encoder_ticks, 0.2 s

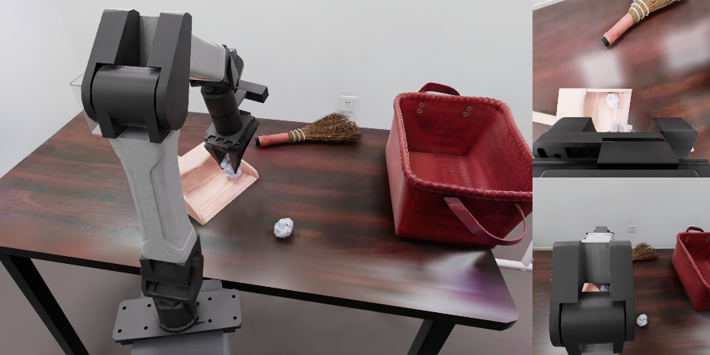R joints -18 92 65 -44 5 16, 302 -97 80, 30 -18 -94, -57 -82 -2, 28. Camera -345 -101 550, 78 -10 -62, -12 -99 0
1849,3093,2789,1553,2103,2235,28

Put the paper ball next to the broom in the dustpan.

1909,3131,2748,1637,2178,2365,0
